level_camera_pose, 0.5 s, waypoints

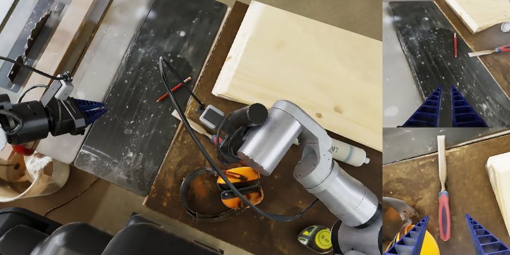R 94 812 132, -23 96 16, 57 -1 82, 67. L -229 804 215, 72 59 38, 60 -24 -76, 18. Camera 891, 0 98 20, 100 0 0
R523703283477596516557499582067 L443701304572559538560476424018

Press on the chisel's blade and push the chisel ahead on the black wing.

R524708282477596516556499583059
